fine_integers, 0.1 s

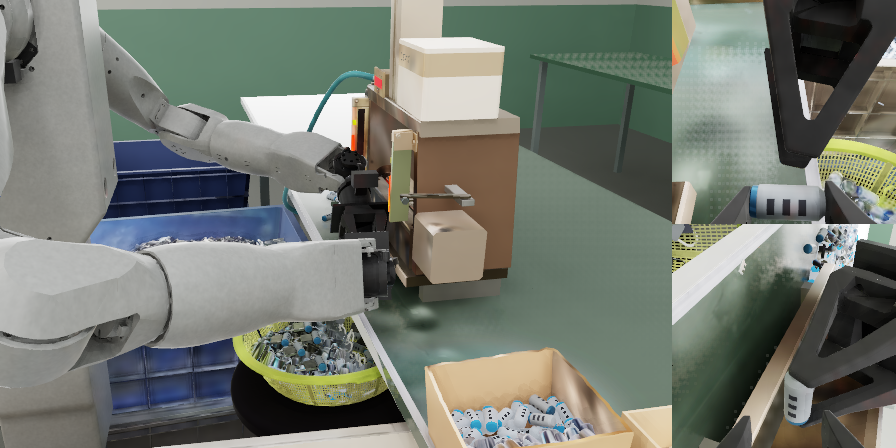R 542 -141 86, 25 91 -34, 2 35 94, 32. L 550 -104 86, -4 -91 -40, -100 3 1, 33. Camera 297 -1098 527, 18 92 -35, 98 -19 0
54207,-14130,8613,2371,24168,16715,3177,55027,-10369,8574,14801,-15228,9543,3253

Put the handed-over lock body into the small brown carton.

54305,-14095,8881,2355,24234,16655,3284,55033,-10351,8550,14804,-15227,9536,0
